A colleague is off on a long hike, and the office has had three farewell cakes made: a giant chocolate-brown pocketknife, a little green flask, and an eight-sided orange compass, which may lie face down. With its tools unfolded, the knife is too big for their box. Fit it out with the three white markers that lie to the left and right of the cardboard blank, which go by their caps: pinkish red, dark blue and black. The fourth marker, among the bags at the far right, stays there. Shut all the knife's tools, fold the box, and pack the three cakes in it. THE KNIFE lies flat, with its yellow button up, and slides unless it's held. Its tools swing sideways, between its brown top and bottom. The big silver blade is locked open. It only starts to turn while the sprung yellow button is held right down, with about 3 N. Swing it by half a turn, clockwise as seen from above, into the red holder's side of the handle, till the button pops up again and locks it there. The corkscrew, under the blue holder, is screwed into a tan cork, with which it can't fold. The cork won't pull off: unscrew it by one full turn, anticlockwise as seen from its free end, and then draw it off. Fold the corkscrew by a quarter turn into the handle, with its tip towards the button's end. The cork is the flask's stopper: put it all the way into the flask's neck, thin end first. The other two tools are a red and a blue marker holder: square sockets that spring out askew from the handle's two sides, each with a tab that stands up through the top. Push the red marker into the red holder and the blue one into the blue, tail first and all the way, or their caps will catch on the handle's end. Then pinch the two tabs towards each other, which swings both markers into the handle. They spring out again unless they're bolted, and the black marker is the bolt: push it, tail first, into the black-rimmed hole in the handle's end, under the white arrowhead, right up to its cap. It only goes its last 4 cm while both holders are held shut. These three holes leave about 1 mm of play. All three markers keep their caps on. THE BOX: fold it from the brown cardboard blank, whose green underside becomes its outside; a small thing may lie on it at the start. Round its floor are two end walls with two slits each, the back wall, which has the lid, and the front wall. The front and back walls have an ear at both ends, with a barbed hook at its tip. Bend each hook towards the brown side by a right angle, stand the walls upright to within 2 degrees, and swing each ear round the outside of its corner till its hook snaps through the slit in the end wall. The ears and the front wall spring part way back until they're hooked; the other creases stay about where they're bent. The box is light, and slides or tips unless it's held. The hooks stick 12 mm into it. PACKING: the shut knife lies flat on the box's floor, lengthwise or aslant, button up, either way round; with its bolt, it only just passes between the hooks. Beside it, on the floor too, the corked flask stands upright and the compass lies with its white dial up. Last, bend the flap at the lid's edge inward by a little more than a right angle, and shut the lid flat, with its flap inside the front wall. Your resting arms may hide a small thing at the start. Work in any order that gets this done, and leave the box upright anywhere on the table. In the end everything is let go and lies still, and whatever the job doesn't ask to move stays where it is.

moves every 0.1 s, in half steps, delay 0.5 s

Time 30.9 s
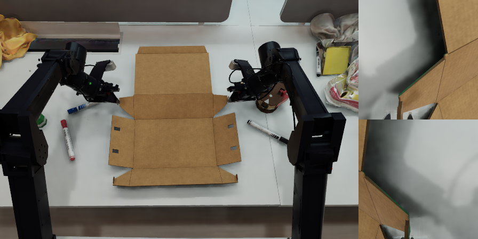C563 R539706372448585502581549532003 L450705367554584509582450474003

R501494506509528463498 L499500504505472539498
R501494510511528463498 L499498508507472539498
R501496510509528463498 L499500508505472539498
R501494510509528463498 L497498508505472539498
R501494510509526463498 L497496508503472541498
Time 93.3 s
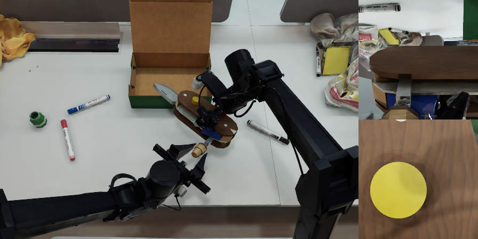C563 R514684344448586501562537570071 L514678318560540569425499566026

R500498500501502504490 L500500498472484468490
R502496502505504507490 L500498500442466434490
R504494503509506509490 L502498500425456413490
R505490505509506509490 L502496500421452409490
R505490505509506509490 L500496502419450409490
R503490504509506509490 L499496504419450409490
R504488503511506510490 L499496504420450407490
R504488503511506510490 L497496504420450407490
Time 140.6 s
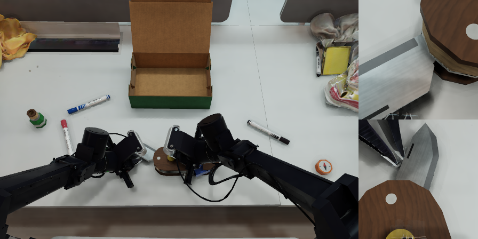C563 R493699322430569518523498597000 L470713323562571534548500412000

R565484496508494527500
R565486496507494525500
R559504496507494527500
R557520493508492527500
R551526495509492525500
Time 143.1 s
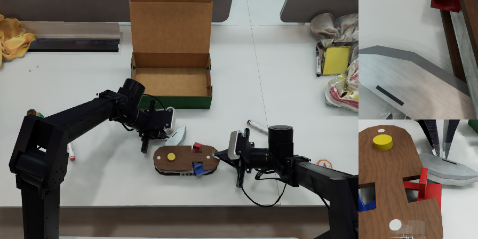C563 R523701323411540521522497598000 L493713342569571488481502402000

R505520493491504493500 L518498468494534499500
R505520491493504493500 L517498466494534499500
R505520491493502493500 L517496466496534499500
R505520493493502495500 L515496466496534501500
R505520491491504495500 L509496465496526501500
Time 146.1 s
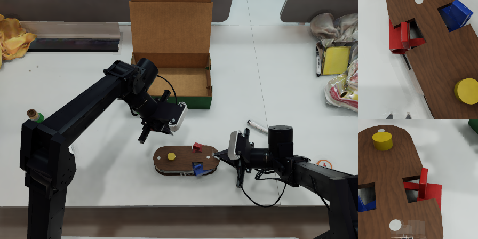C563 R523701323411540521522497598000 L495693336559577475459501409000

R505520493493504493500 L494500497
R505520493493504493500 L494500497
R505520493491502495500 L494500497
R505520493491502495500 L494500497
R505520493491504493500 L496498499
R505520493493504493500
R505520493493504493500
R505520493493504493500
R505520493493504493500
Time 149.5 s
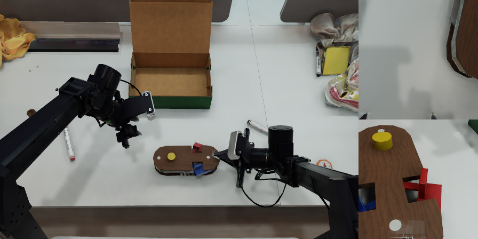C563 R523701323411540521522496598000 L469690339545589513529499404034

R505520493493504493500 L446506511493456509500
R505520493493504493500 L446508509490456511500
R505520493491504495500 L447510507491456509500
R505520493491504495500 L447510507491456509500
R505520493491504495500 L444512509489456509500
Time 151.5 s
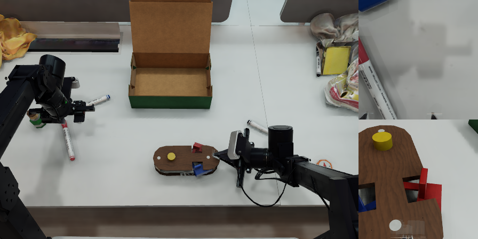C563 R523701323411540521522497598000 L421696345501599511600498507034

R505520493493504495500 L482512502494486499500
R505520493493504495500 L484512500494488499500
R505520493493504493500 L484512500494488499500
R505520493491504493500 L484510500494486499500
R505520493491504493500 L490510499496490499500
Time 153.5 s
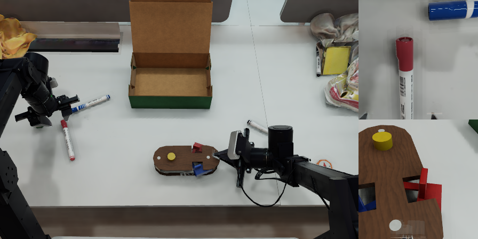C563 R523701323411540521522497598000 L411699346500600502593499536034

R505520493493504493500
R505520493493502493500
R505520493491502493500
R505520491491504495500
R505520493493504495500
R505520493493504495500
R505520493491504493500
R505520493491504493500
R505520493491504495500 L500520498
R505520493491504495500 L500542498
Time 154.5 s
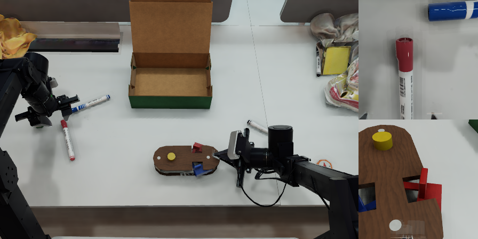C563 R523701323411540521522496598000 L411699346500600503593499536034

R505520493491504493500 L500552500
R505520493491504493500 L499552504
R505520493491502493500 L499550506
R505520491491502493500 L497552504
R505520491493504495500 L497532504
R505520493493504495500 L497510504
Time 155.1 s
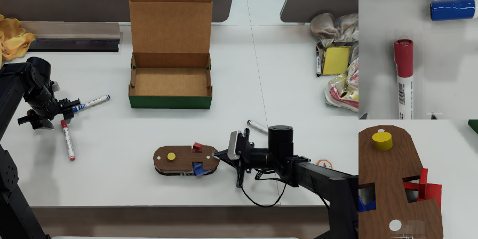C563 R523701323411540521522497598000 L411706345500600501593499536034

R505520493493504495500 L497498504500500500466
R505520493491504493500 L498498502500500500466
R505520493491504493500 L498498500500500500480
R505520491491504495500 L498498500500500500487
R505520493491504495500 L498498500500500500487
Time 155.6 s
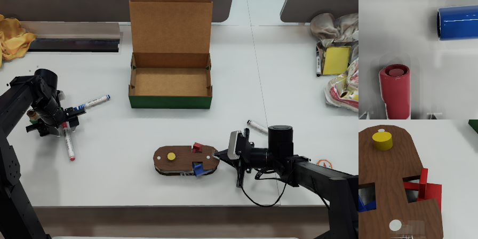C563 R523701323411540521522496598000 L411715345500600502593499536034

R505520493491504495500 L498498500500500500487
R505520493491504493500 L498454500500496500490
R505520493491504493500 L500408498500490500490
R505520493491502493500 L529392496500476500490
R505520493491502493500 L560404492498466500490
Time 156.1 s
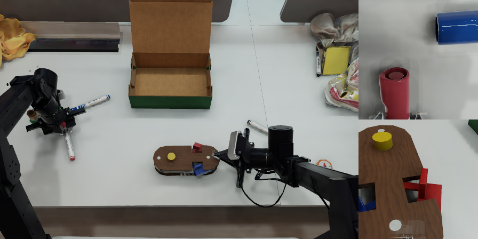C563 R523701323411540521522496598000 L411715345500600502593499536014

R505520493491504495500 L578444488496464499490
R505520493493504495500 L576470488496466499490
R505520493493504493500 L574482492498468500490
R505520493491504493500 L543486498500478500490
R505520493491504495500 L545490498500478500490
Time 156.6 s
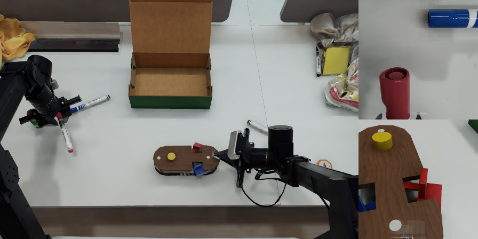C563 R523701323411540521522497598000 L416698346500600503588499547014

R505520493491504495500 L557492497500474500490
R505520493491504495500 L577494498500472500490
R505520493493504493500 L549498498500480500490
R505520493493504493500 L545502498498478500490
R505520493493502493500 L557504499498474502490
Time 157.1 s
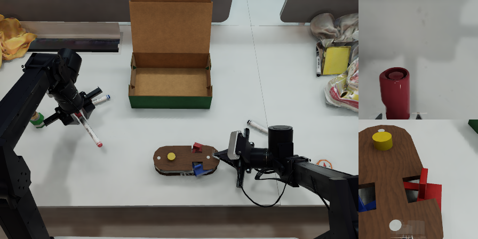C563 R523701323411540521522497598000 L431694345500600501577499564014

R505520493491502493500 L577504498498472502490
R505520493491504495500 L549502498500480500490
R505520493493504495500 L542504500500480502490
R505518493493502495500 L554508503500476502490
R505518493491502493500 L575512500500472500490
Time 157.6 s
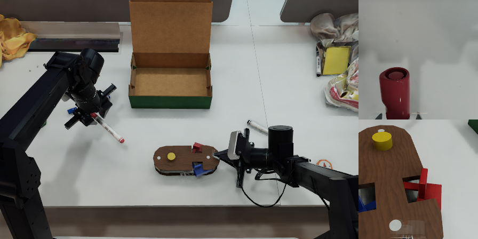C563 R523701323411540521522497598000 L446694345500600501565499576014

R505520493491504493500 L547506496500480500490
R505520493493504495500 L544504500500478500490
R505520493493504493500 L556506503500474500490
R505518493493502493500 L573512499498474502490
R505520493491504493500 L547506496498482502490
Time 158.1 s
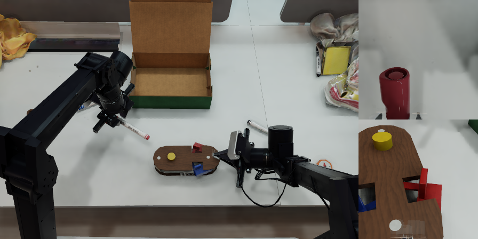C563 R523701323411540521522497598000 L462696345500600501551499586014

R505520493493504495500 L519518494498490502490
R505520493493504495500 L507530493
R505518493493502493500 L505526495
R505518493491502493500 L511522495
R505520493491504493500 L513522494
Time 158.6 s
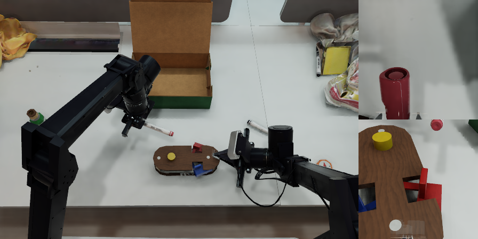C563 R523701323411540521522497598000 L476698345500600501537499593014

R505520493493504495500 L513524492
R505520493493504495500 L509516495
R505518493493504493500 L508506497
R505518493491504493500 L511502495
R505520493491504493500 L513504492
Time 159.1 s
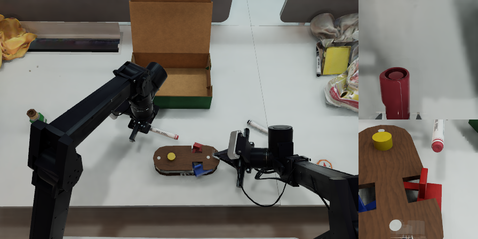C563 R523701323411540521522497598000 L477704344499600500535500594014

R505520493491502495500 L513504492
R505520493491502495500 L511502491
R505518493493502495500 L509502493
R505518493493504493500 L504502497
R505520493493504493500
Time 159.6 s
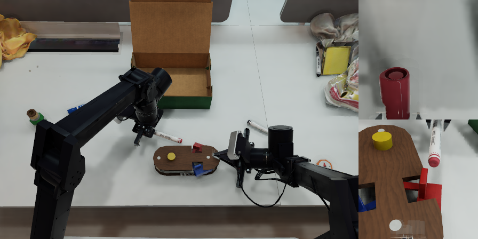C563 R523701323411540521522497598000 L480707343500600500535500594014

R505520493493504493500
R505520493493504495500
R505520493493502493500
R505518493491502493500
R505520493491504495500
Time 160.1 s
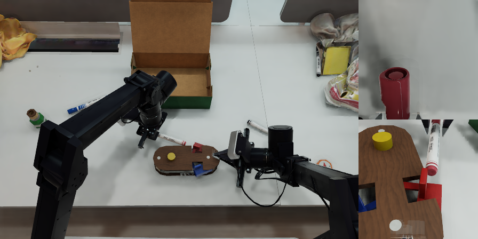C563 R523701323411540521522497598000 L482707341500600500535500594014

R505520493493504495500
R505518493493504493500
R505520493491502493500
R505520493491502493500
R505518493493504495500
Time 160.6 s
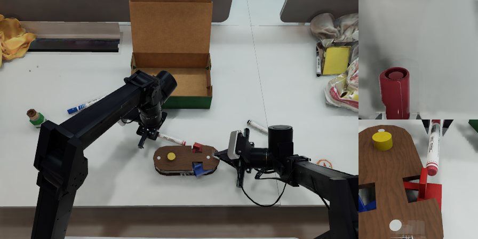C563 R523701323411540521522497598000 L482707341499600500535500594014

R505518493493504495500
R505520493493504495500
R505520493493502495500
R505518493493502493500
R505520493491504493500
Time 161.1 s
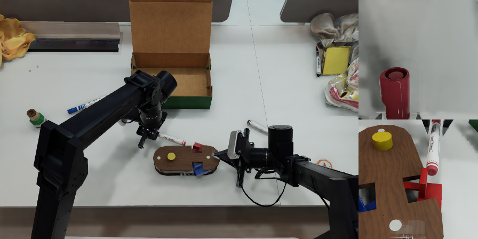C563 R523701323411540521522497598000 L482707341499600500535500594014

R505520493491504493500
R505520493493504493500
R505520493493504493500 L506500497
R505520493493504493500 L511500495
R505520493493504493500 L515500494502498500490
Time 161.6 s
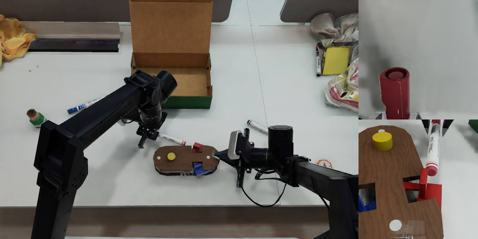C563 R523701323411540521522497598000 L482707341499600500535500594014

R505520493491504493500 L515500494
R505520493491504493500 L515500496
R505520493491504493500 L515500496
R505518493491504493500 L515500496
R505520493491504493500 L515500496
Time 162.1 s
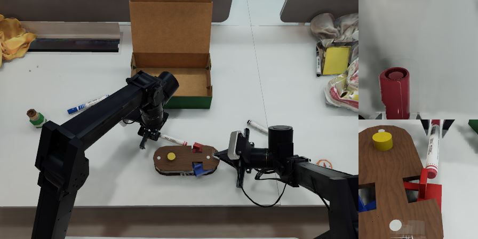C563 R523701323411539521522497598000 L483707341499600500534500594014

R505520493493502495500 L508500497
R505520493493502495500 L506500497
R505518493493504495500 L511500495
R505520493491504493500 L515500494
R505520493491504493500 L515500494
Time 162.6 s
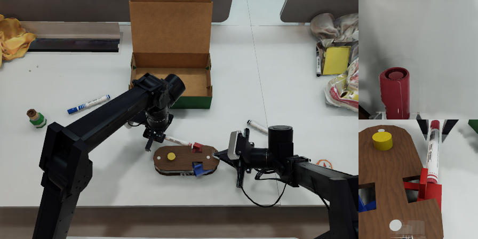C563 R523701323411540521522497598000 L487707339499600501534499594014

R505520493491504493500 L515500496
R505520493493504493500 L513500494
R505520493493504493500 L515500494
R505520493491504493500 L515500494
R505520493491504493500 L515500494
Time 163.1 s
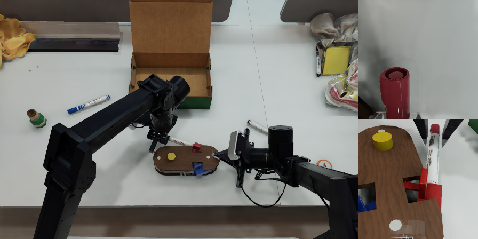C563 R523701323411539521522497598000 L490707338499600501534499594014

R505520493491504493500 L508500497
R505520493491504493500 L508500497
R505520493491504493500 L509500495
R505520493491504493500 L515500494
R505520493491504493500 L515500494
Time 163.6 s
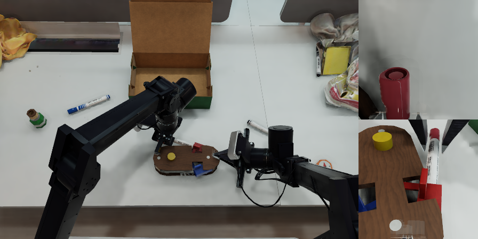C563 R523701323411539521522497598000 L493707337499600501534499594014

R505520493493502493500 L515500494
R505520493493504493500 L513500494
R505520493493504493500 L515500494
R505520493491504495500 L513500494
R505520493491504493500 L513500494
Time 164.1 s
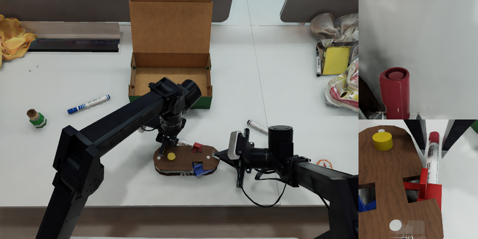C563 R523701323411540521522497598000 L496707336499600501534499594014

R505518493491502493500 L513500496
R505520493491502493500 L513500496
R505520493493504495500 L513502496
R505520493493504495500 L513502496
R505518493493504495500 L512502498
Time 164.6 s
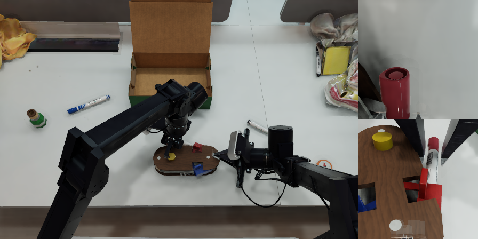C563 R523701323411540521522497598000 L499707335498600502534499594014

R505518493491504493500 L512502498
R505520493491502493500 L512502498
R505520493493502493500 L512502498
R505520493493504495500 L512502498
R505518493493504495500 L512502498
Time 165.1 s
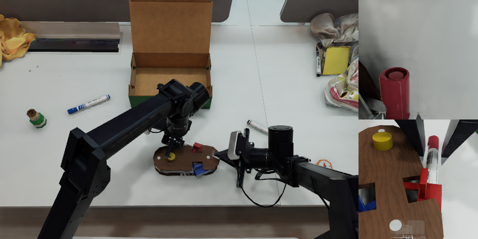C563 R523701323411540521522497598000 L499707335496600502533500594014

R505518493493504495500 L510502497
R505520493491502495500 L510502497
R505520493491502493500 L510502497
R505518493493504493500 L510502497
R505520493493504493500 L510502497
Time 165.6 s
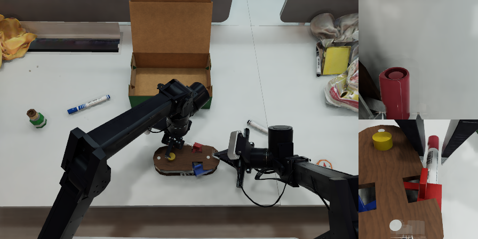C563 R523701323411540521522497598000 L499707335496600502533500594014

R505520493493504493500 L510502497
R503518492493502495500 L510502497
R505518493493502495500 L510502497
R505520493493502493500 L504500499
R503520492493504493500 L498500500
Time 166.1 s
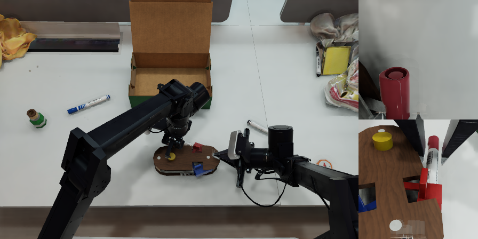C563 R523701323411540521522497598000 L499707335496600502533500594014

R503520492493504495500 L500498500498500498514
R505520493493504495500 L500496500498500498508
R505518493491502493500 L498496500498500498505
R505518493491502493500 L486498496
R505520493491502493500 L484498496
R505520493493504495500 L484496496495500505500
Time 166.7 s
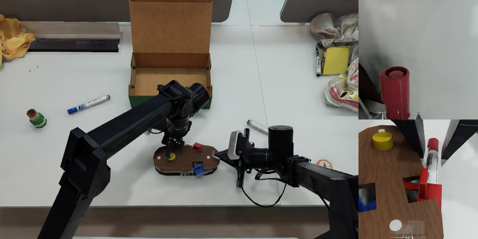C563 R523701323411539522522496598000 L499707335497600502533499594016

R505518493493504495500 L484496496495500505500
R505518493493502495500 L468470500497500506500
R505520493493502493500 L453446506497500506500
R505518493493504493500 L442426513
R505518493493504495500 L437420518501500506500
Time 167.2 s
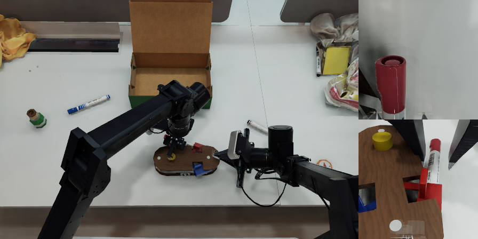C563 R523701323411540521522497598000 L501707336500600502533498594021

R505520493493504495500 L451448508501540508500
R505520493493502495500 L466476500501578508500
R505518493491502495500 L474492499501602508500
R505518493491504493500 L476492501503608506500
R505520493493504493500 L476492501503608506500
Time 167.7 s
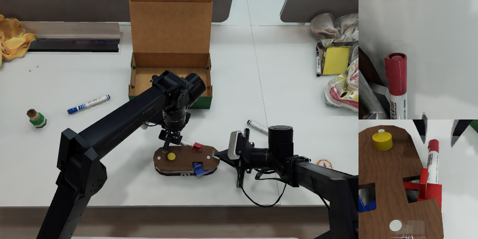C563 R523701323411540521522497598000 L498699337501600501533499594021

R505520493493504493500 L477494503503608506500
R505520493493502493500 L479492505503608506500
R505520493493502493500 L479490505503608506500
R505520493491504495500 L450492514501580506513
R505518493493504495500 L422492524501554508513
